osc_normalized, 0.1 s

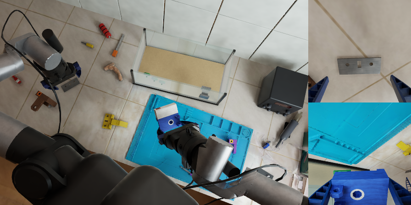R 295 75 141, 17 52 -84, -86 49 14, 78. L 188 521 41, 0 -1 -100, 95 -31 0, 93. Camera 127 12 1055, 21 17 -96, 64 -77 0

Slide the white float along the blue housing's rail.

[-0.002, -0.007, -0.018, -0.008, 0.048, -0.068, 0.28, 0.000, 0.000, 0.000, 0.000, 0.000, 0.000, -0.81]
